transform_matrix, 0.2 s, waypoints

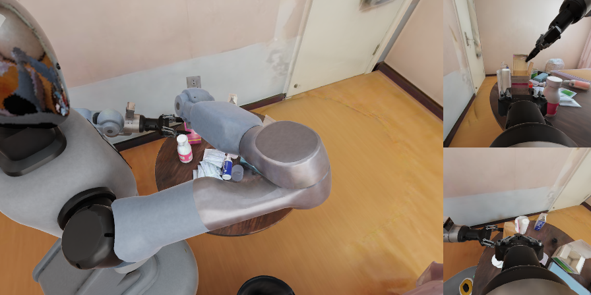R 442 103 173, 38 51 -77, 80 -59 0, 0. L 420 152 77, 80 -55 -26, -57 -82 0, 61. Camera 54 -456 870, 40 44 -80, 74 -67 -1
right matrix: 0.456 0.804 0.383 0.442 0.620 -0.595 0.511 0.103 0.638 0.004 -0.770 0.173; gripper: 0.000
left matrix: 0.214 -0.567 0.795 0.420 -0.145 -0.824 -0.548 0.152 0.966 0.002 -0.259 0.077; gripper: 0.061

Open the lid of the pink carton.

right matrix: 0.456 0.800 0.391 0.449 0.618 -0.600 0.507 0.098 0.640 0.011 -0.768 0.174
left matrix: 0.216 -0.567 0.795 0.420 -0.147 -0.824 -0.548 0.152 0.965 0.002 -0.261 0.077; gripper: 0.057
